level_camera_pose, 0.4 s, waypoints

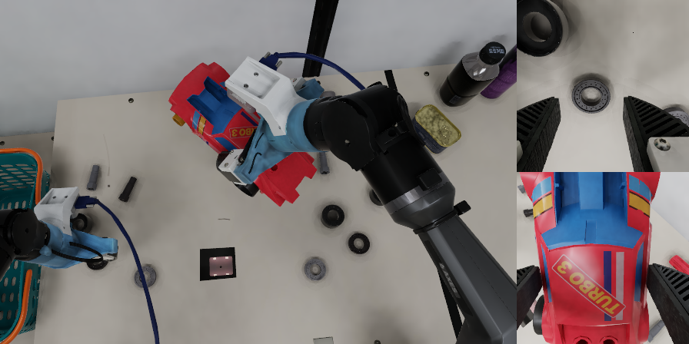R -20 495 239, -48 81 34, 59 1 81, 95. L -320 681 76, 1 100 0, 100 -1 5, 55. Camera 723, -1 94 33, 100 1 0
R495624310452581534559501581095 L420670269501600500600499505055

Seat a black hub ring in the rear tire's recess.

R495624310452580534559501581054 L419677268500600498600500505055
